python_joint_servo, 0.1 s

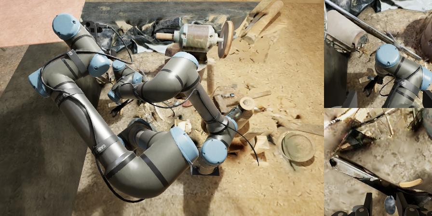R joints -32 -136 -85 -49 94 164, 467 291 125, -9 2 -100, -96 27 9, 36. L joints -47 -55 -110 -86 72 41, 379 296 597, 46 -3 -89, -3 -100 1, 88. Camera -197 4 1206, 47 1 -88, 3 -100 1
right.servo_j([-0.561, -2.371, -1.485, -0.857, 1.646, 2.858])
right.gripper.move(0.036)
left.servo_j([-0.818, -0.958, -1.913, -1.501, 1.257, 0.717])
left.gripper.move(0.088)

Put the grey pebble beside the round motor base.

right.servo_j([-0.524, -2.465, -1.343, -0.903, 1.646, 2.895])
